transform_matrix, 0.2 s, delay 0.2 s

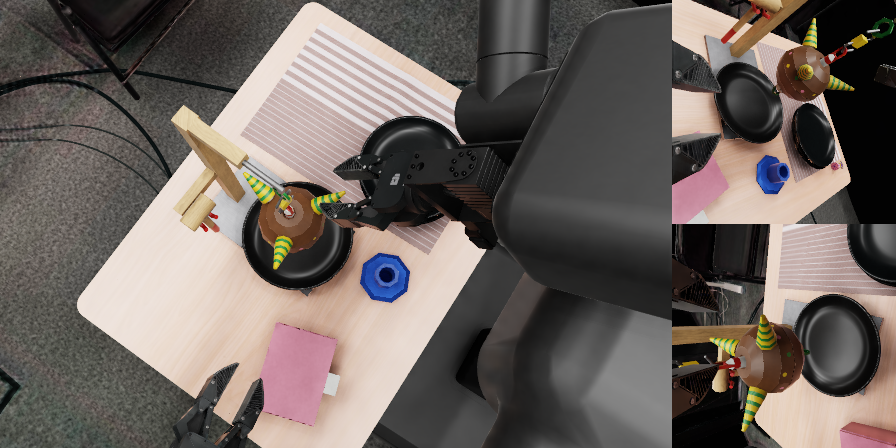R 275 -9 317, 64 20 -74, -23 97 6, 49. L 244 276 223, 16 -84 -53, -94 3 -33, 39. Camera 162 154 1058, 12 -17 -98, -83 -56 0
right matrix: -0.735 -0.229 0.638 0.275 -0.130 0.971 0.200 -0.009 -0.666 0.064 -0.744 0.317; gripper: 0.049
left matrix: -0.289 -0.944 0.158 0.244 -0.548 0.028 -0.836 0.276 0.785 -0.328 -0.526 0.223; gripper: 0.039

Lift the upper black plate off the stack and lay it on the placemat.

right matrix: -0.734 -0.233 0.638 0.275 -0.127 0.970 0.207 -0.009 -0.667 0.071 -0.742 0.319; gripper: 0.050
left matrix: -0.286 -0.945 0.158 0.244 -0.549 0.026 -0.836 0.276 0.786 -0.326 -0.526 0.222; gripper: 0.040
